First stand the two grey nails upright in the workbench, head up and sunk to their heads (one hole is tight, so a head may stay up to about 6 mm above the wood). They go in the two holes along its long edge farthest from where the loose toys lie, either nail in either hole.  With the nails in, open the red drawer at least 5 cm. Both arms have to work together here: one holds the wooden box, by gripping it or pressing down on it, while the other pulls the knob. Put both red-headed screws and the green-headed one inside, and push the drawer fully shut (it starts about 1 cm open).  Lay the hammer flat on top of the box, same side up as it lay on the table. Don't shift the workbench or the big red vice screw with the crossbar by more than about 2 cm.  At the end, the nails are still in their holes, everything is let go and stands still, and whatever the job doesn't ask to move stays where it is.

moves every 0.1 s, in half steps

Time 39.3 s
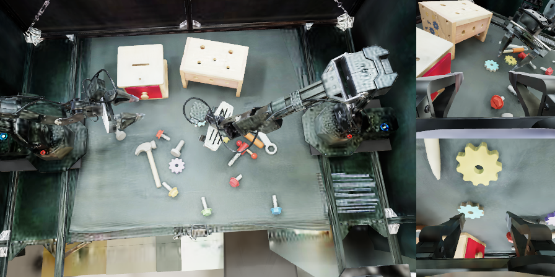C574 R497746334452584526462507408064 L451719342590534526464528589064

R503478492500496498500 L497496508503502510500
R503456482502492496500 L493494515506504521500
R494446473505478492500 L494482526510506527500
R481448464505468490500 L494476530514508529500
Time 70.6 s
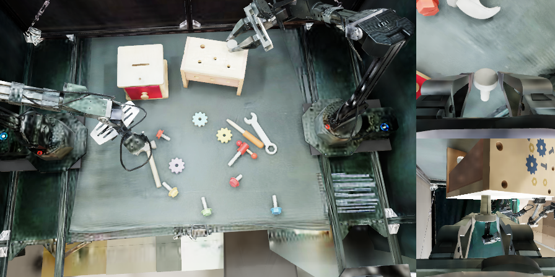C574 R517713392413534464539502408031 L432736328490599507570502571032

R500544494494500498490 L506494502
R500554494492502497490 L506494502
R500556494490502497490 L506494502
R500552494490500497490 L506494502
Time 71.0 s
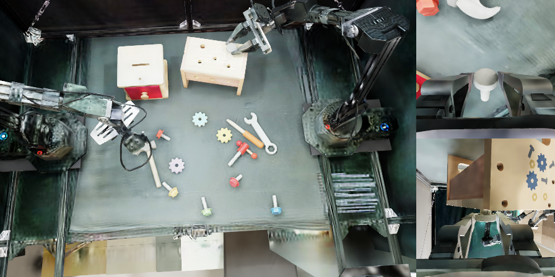C574 R517718392413534465539503408031 L432736328490599507570502571032

R500550494492500497490 L506494502
R503542492492500497490 L506494502
R503538492490500495490 L506494502
R503526492490500493490 L506494502
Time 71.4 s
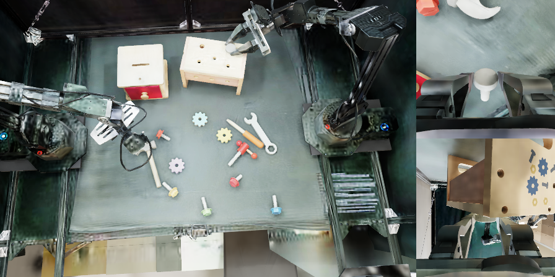C574 R517719392412532465539504408031 L432736328490599507570502571032

R505520492490500493490 L506494502
R505522492492500493519 L506494502
R505522492492500493519 L506496502
R505522490492500493516 L506494502
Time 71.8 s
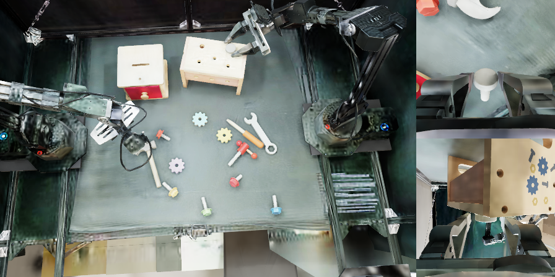C574 R517719392412532465538502407046 L432736328490599507570502571032

R505522490492498493500 L506494502
R505522488494498494500 L504496502
R505522490494498494500 L506494502
R505522490494498496500 L506494502
R509492491494498496500 L519484513493488491490
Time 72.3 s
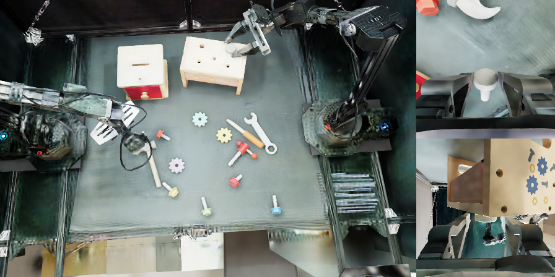C574 R517719392413533465538502408047 L432736328490599506570502572032

R514464495494498496500 L534472527483476487490
R512468497494500496500 L530474526487478487490
R519462507491506483500 L534470529483476485490
R527456514488514469500 L540466529479474482490
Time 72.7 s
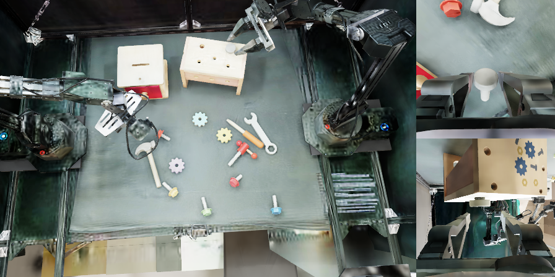C574 R520712391415538464537495407048 L437732332497600496560505580032

R533452519489520463500 L551458540476468478490
R535458517491522461500 L553456546476466478490
R532470504491522461500 L557454546474470476490
R529478494491524461500 L560450549474472474490
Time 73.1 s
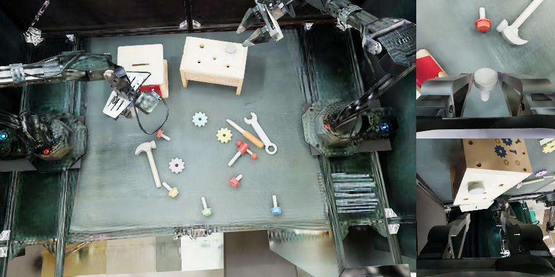C574 R526704392422556473521482404048 L446725339512598481545512589032

R524488480489524463500 L560450551474474472490
R517494467489522463500 L562450551476476470490
R510502475492514473500 L545460538484484477490
R504508470492512473500 L547460538484486477490
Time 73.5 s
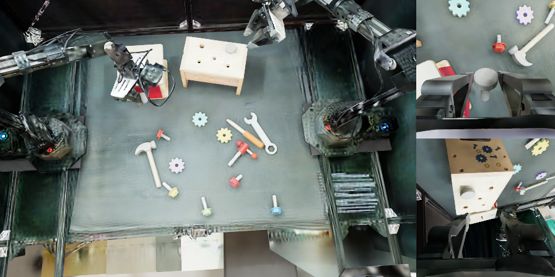C574 R529702388431569479504475403048 L455718347528592472535518592032

R502516468490518471500 L553456542482486473490
R496514472492514475500 L547462540486488477490
R494518471492516475500 L547460546486488475490
R492520471490520471500 L555456544484490471490
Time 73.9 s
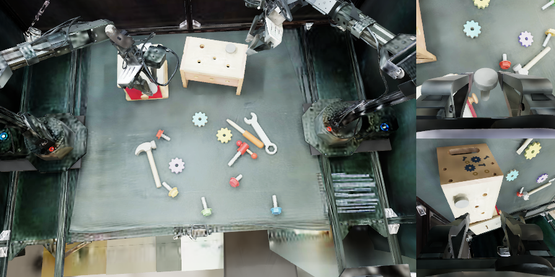C574 R529702382440578483489471405048 L463713353542584466532522592032

R490518475494516475500 L547460542486490475490
R484518475498518476500 L549458546486490473490
R482516477498522474500 L556456548484492469490
R482512479500520478500 L549460544488492473490
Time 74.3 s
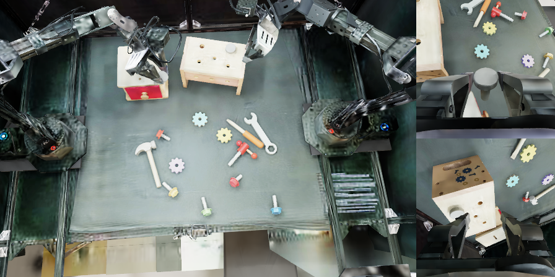C574 R528704377450586488473471408048 L471708360556573461530526592032

R478516476502520480500 L549458548488492473490
R476516478504526480500 L554454550488494469490
R475514482505522482500 L549458546490494471490
R473514480507522485500 L551458548490494469490
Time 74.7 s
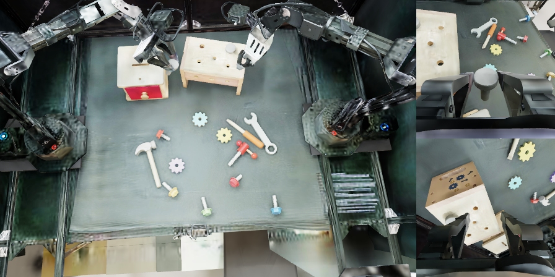C574 R525706372459591496456476413048 L479703368567561459531528591032

R472518478509528487500 L554454552490494467490
R473516480509524489500 L549458546490496471490
R470518478509526493500 L548456550492496469490
R469520480511530493500 L552454552493496465490
